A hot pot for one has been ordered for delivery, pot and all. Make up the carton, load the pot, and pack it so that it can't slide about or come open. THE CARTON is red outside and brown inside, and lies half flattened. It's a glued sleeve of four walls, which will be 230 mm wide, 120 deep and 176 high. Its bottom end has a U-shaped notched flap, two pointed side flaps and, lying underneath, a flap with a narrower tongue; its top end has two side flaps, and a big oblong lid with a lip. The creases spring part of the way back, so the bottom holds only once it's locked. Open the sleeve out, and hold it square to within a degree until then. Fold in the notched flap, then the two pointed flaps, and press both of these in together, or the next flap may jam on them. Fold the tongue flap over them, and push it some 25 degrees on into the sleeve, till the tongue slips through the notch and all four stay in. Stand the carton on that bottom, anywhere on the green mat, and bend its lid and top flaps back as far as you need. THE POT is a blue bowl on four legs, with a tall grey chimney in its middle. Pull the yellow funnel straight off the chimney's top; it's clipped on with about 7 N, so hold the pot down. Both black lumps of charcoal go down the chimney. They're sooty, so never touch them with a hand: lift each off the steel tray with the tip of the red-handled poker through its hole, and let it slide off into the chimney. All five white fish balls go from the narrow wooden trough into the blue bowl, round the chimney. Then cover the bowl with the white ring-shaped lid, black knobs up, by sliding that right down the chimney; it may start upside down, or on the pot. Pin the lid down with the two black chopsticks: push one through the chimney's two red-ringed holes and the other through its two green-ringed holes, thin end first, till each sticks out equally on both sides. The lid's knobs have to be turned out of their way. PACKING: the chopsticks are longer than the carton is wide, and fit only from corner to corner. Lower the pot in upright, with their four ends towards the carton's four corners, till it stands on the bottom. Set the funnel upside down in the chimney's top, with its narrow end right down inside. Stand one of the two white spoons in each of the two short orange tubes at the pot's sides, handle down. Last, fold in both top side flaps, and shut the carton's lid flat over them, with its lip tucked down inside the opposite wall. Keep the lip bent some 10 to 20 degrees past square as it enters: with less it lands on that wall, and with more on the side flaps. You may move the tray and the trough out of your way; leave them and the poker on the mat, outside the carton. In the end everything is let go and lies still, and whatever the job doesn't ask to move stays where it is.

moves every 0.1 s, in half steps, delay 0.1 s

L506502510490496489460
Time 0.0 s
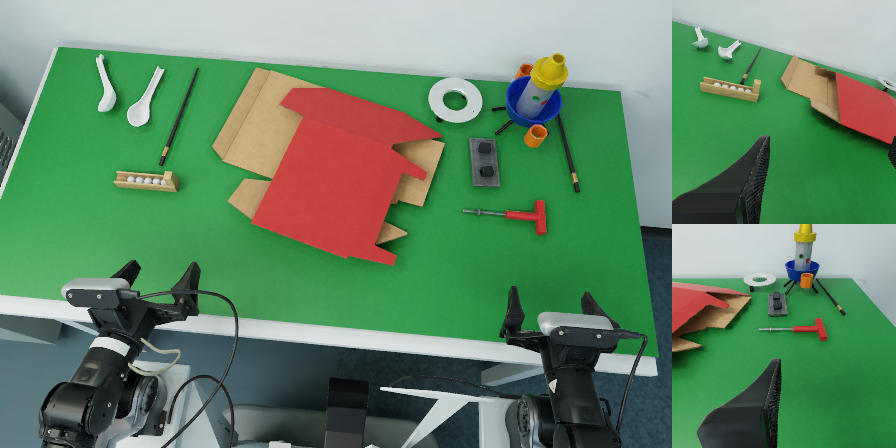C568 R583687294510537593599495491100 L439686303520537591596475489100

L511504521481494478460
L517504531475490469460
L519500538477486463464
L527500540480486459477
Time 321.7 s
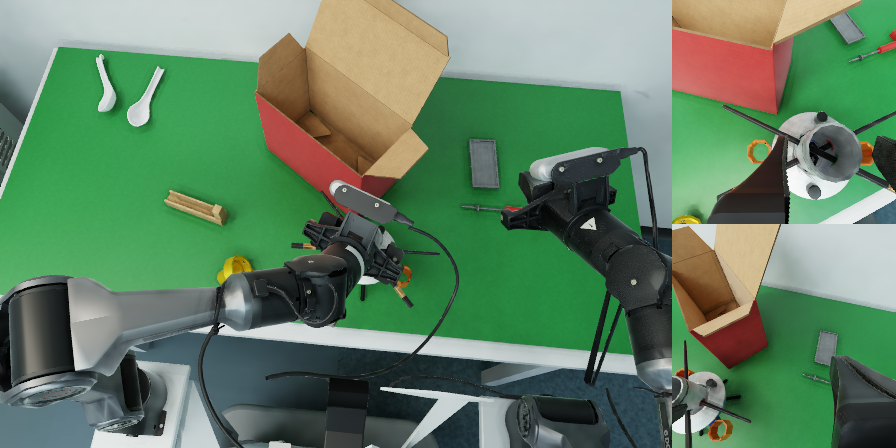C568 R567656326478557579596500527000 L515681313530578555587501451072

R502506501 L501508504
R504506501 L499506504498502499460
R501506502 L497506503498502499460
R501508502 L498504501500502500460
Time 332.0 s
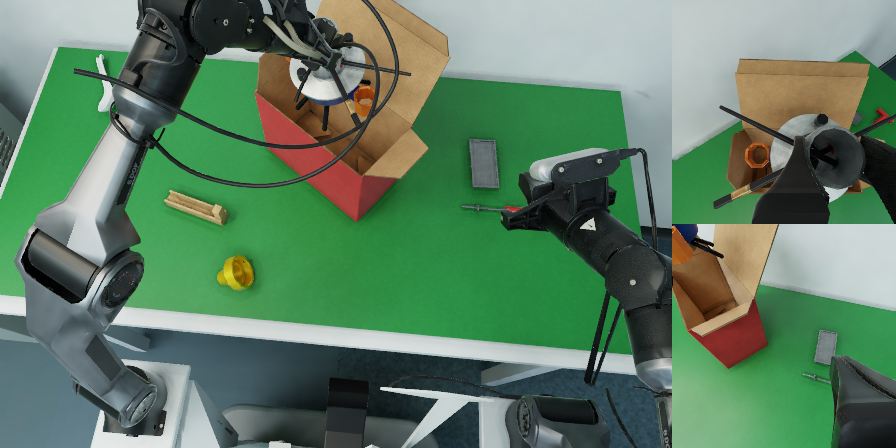C568 R567657326478557579596500526000 L499628362550567555574500433046

L513514512499496504490
L515538514496498507490
L515554514494498509490
L513568514491498510490
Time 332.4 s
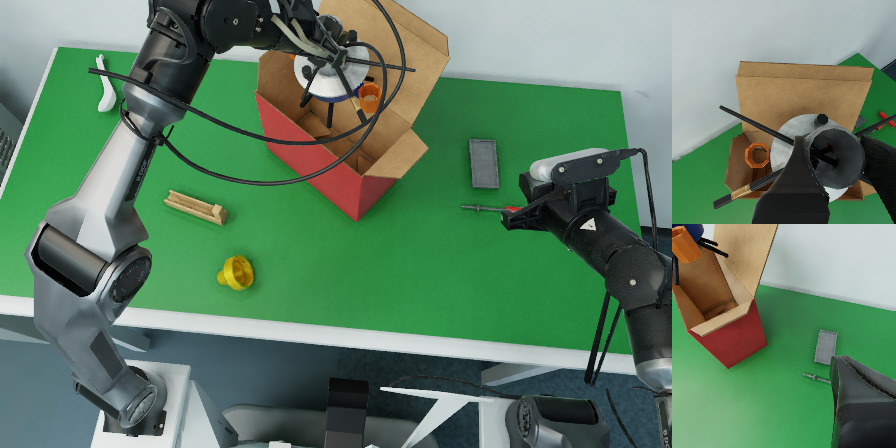C568 R567657326479557579597500526000 L501630364549568555575500434046

L515574514489500510490
L513578514491500510490
L511576511494500509490
L511576507496500507490
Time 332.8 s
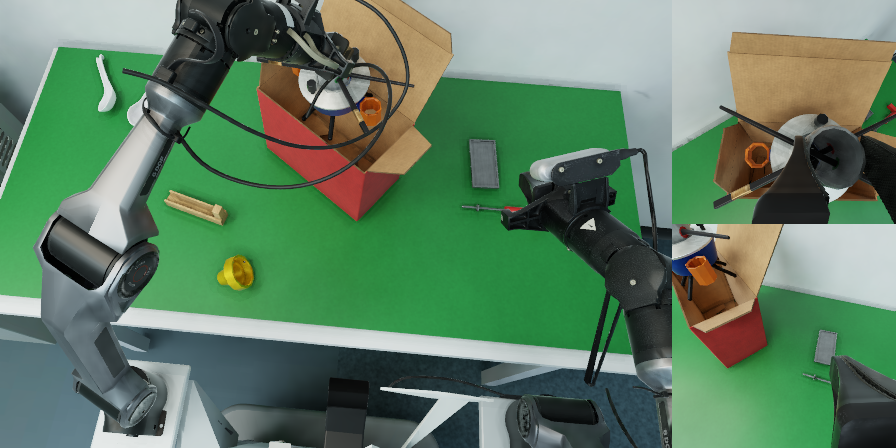C568 R567657326479557579597500526000 L502639366546572552575499434046

L509576506496502507490
L507572504498502506490
L506568502
L506566502
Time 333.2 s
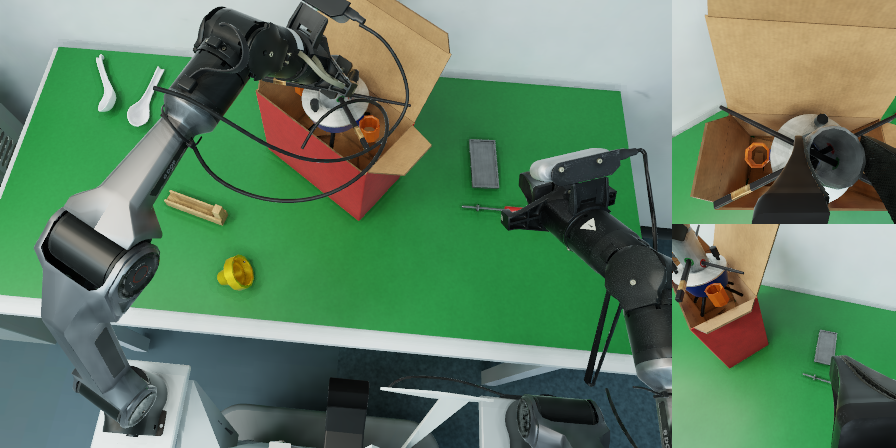C568 R567657326479557579597500526000 L503653367544575549576499435046

L505562497
L505558495
L506558493
L506556493
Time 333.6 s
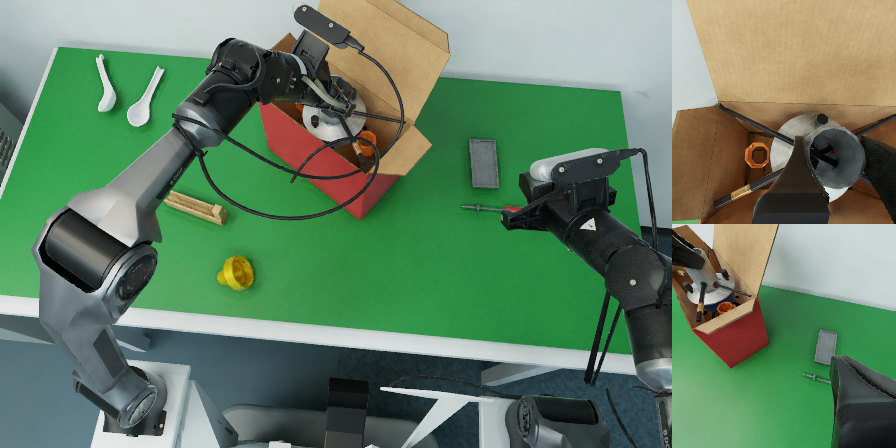C568 R567657326479557579597500526000 L503665368543576550576500435046

L506550493
L505534495
L503528495499502502490
L503526495
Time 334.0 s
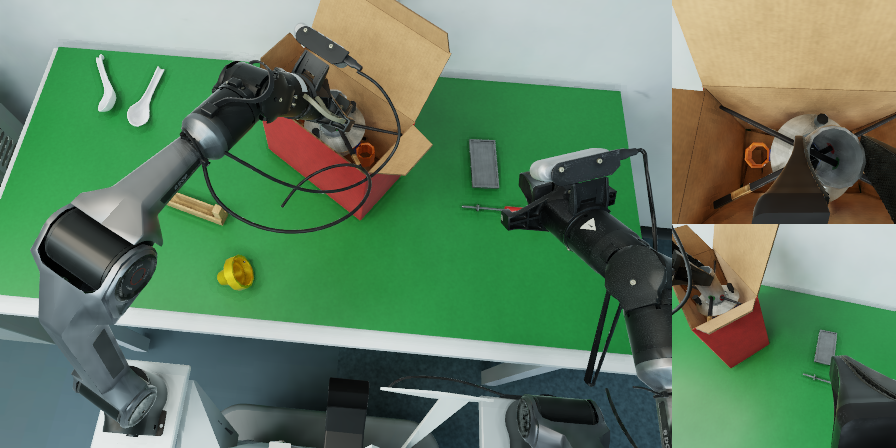C568 R567657326479557579597500526000 L503672368543575550576500435046

L502530494
L502528494
L502528492497504505490
L502528492497502505490
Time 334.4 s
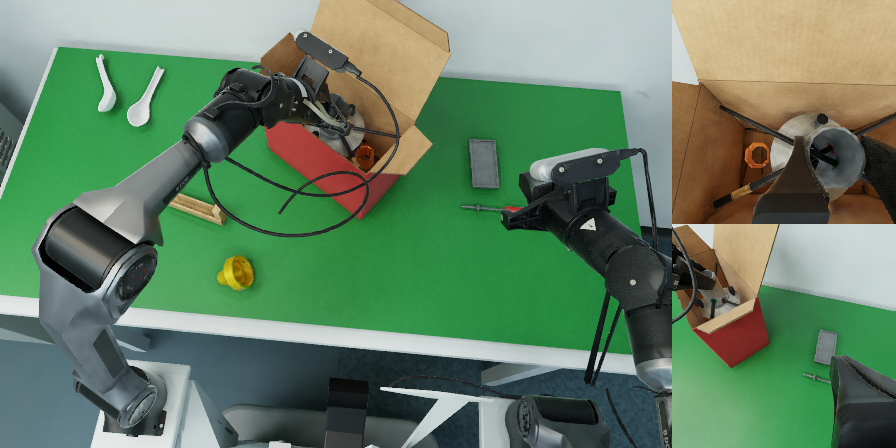C568 R567657326479557579597500526000 L503675368543575550576500435046

L502528494497502505490
L500530494497502505490
L500528494497502505490
L500524492497504505490
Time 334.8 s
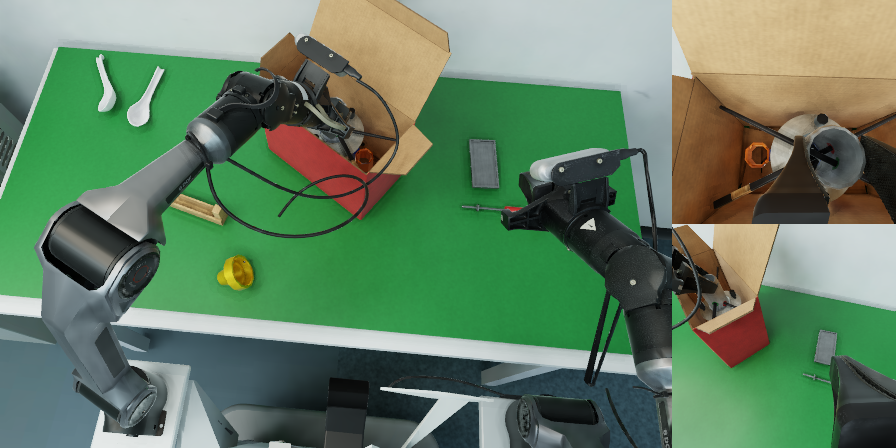C568 R567657326479557579597500526000 L503677368542576550576500435046

L500518492
L502514492
L502514494
L502514494
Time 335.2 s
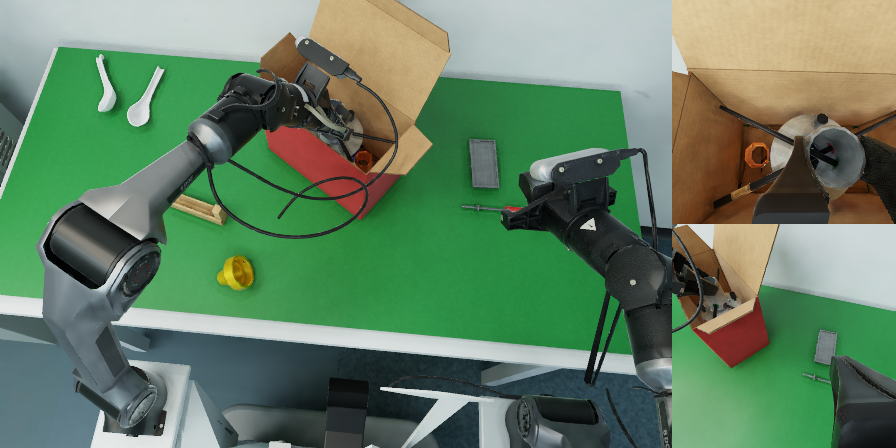C568 R567657326479557579597500526000 L503678367542576549576500435046

L502512494
L500512494
L502510494
L502510494
L502510494499502502517
L502510494499502502517
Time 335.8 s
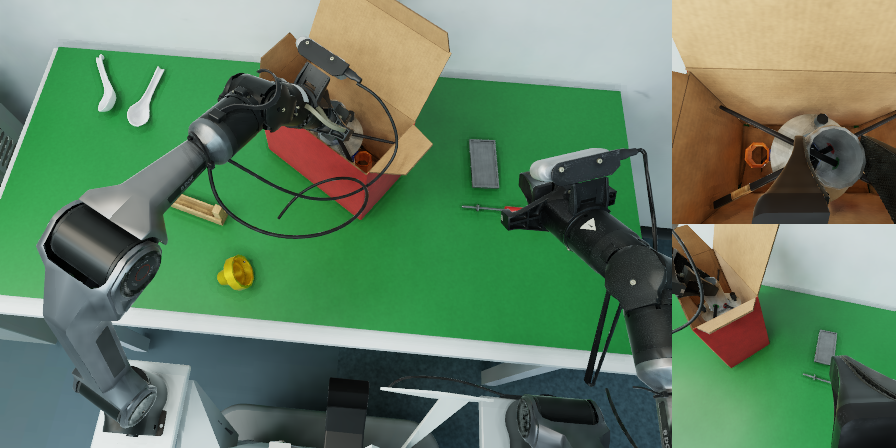C568 R567657326479557579597500526000 L503679367542576549576500435046

L502510492499502504514
L498530485492502506500
L495548478485504510500
L494552478485504510500
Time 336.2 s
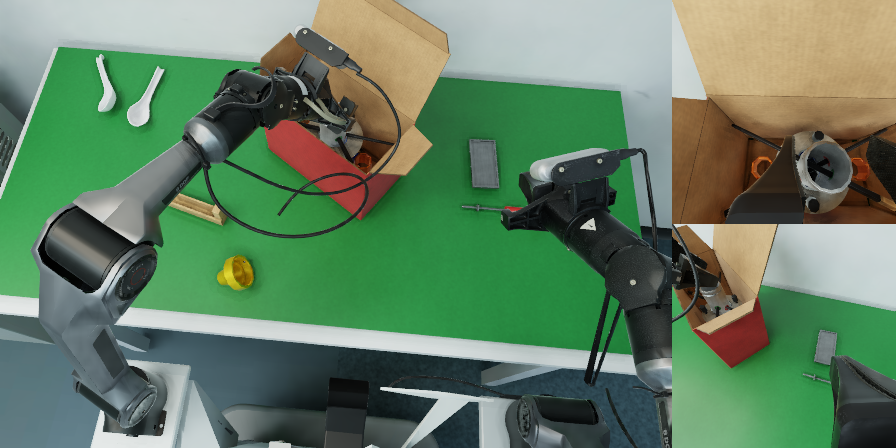C568 R567657326479557579597500526000 L504673370544571554576502435061

L494554476484504512500
L486532467484504512500
L478510459484504512500
L472482451484504512500
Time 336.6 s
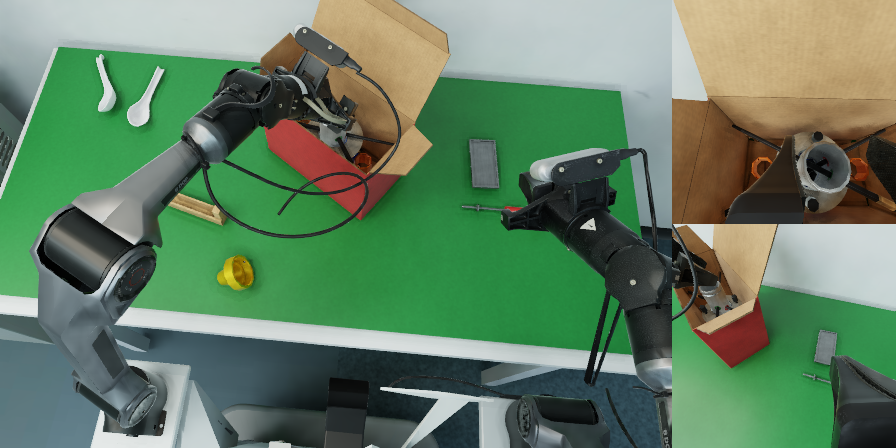C568 R567657326479557579597500526000 L503671369545571554576502435061

L466462448484502512500
L460446448484502514500
L456438447482502514500
L464476457481502516500
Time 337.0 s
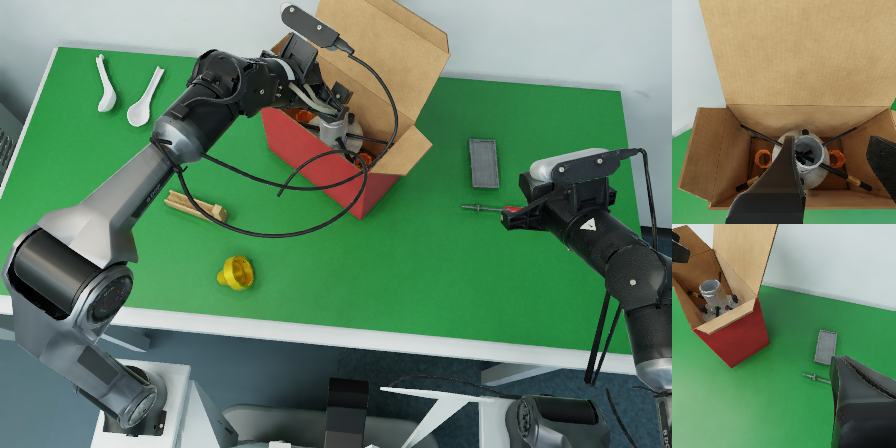C568 R567657326479557579597500526000 L501655364546570555575501434061

L475520471481500516500
L482552481481500516500
L485564486481500516500
L485562488481500516500
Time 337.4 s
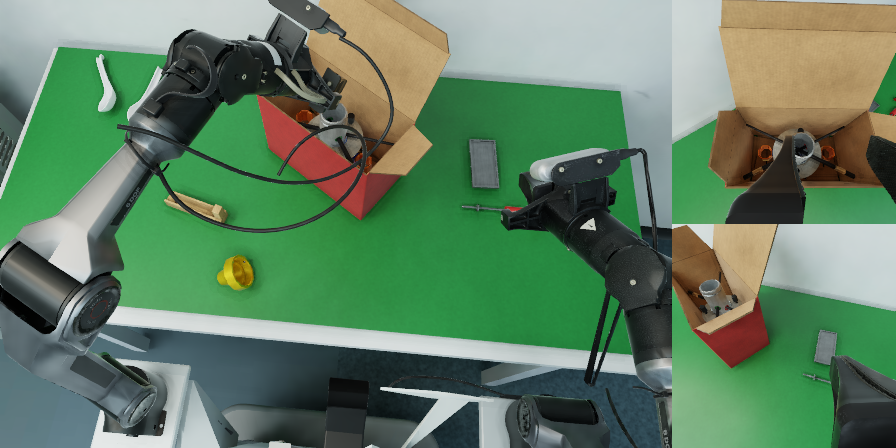C568 R567657326479557579597500526000 L498646361547570555576501434061

L485562486481500516500
L487562486481502516500
L487562486481502516500
L487562486483502516500
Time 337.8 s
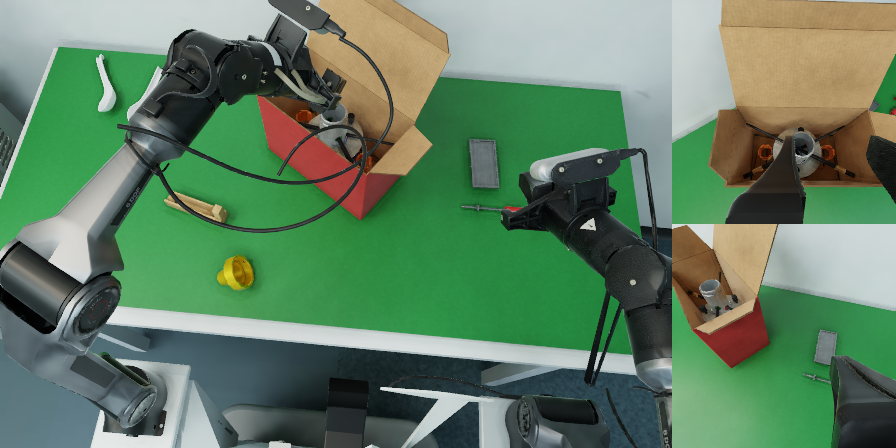C568 R567657326479557579597500526000 L498647361546570554576501435061

L489560487483502516500
L489560489484502514500
L487560488484502514500
L487560488483502516500
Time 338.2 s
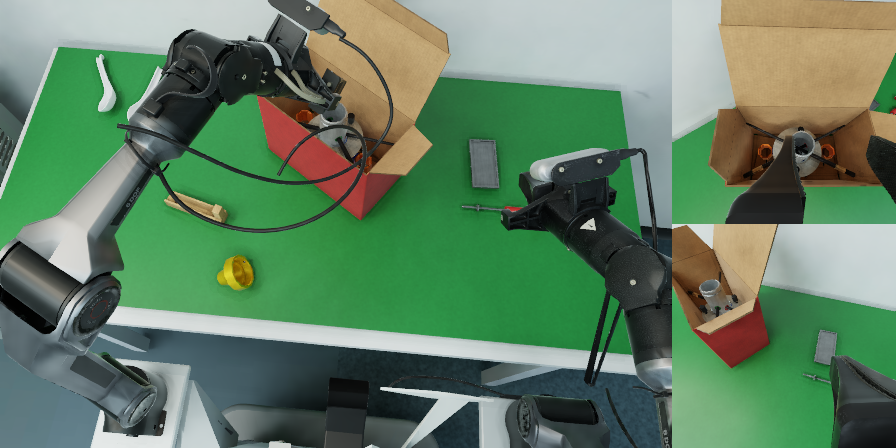C568 R567657326479557579597500526000 L498647361546570554576501435061

L489560487484502514500
L489560487482502514500
L489560489484502514500
L489560487484502514500
L489560487484502514500
L489560487482502514500
L489560487482502514500
L489560487484502514500
L489560487484502514500
L489560487482502514500
L489560487482502514500
L489560487484502514500
L491560485484502514500
L491560485482502514500
L476580467479508523519
L462598447475514531519
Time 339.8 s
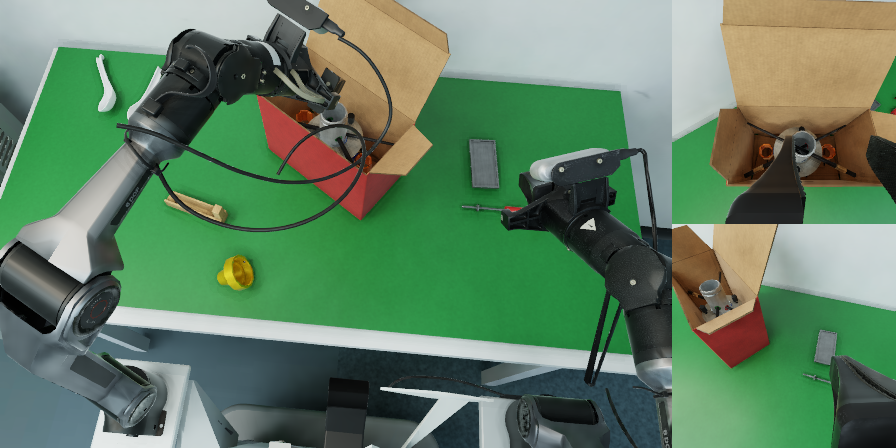C568 R567657326479557579597500526000 L498647361546570554576501435066

L453612434472518536509
L449616427471520538500
L446616422469522537500
L447612420469522537500
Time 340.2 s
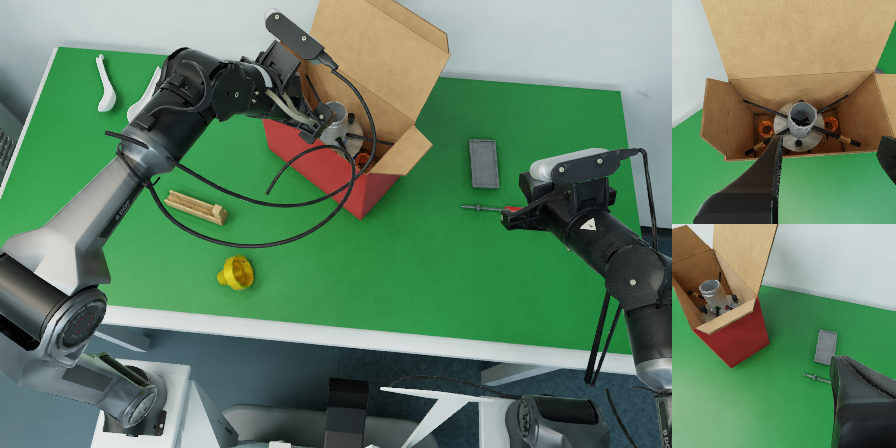C568 R567657326479557579597500526000 L493655354542578547570506429080

L445610419469522537500
L445610417470522535500
L443608417470522535500
L440608416469524537500
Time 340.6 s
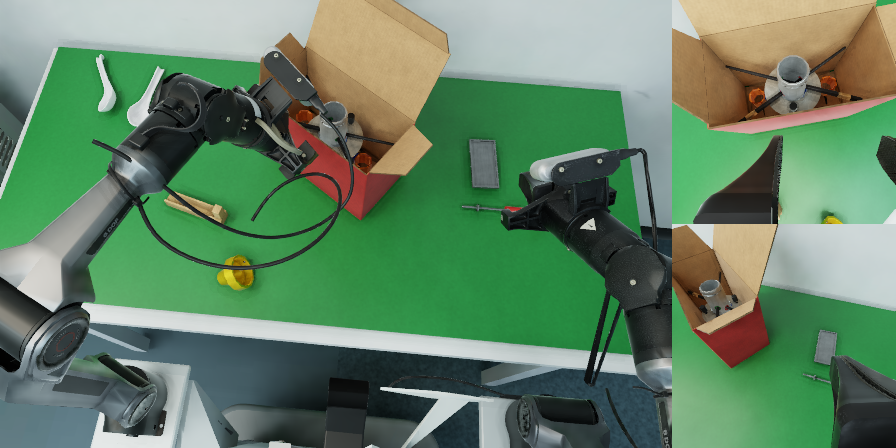C568 R567657326479557579597500526000 L487664344536585538561509421080

L438606413469524537500
L436604413469524537500
L434602412469524537500
L434600412469524537500
